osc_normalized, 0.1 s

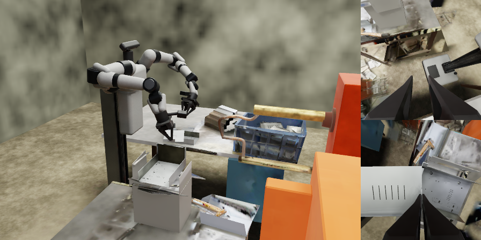R 427 -430 371, 32 10 -94, 32 -95 1, 2. L 326 40 324, -18 -66 -73, -97 26 0, 29. Camera 928 -1647 938, -33 88 -34, 94 35 0

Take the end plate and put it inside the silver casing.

[0.000, -0.040, 0.000, -0.002, -0.001, -0.024, 1.00, 0.000, 0.000, 0.000, 0.000, 0.000, 0.000, 0.34]
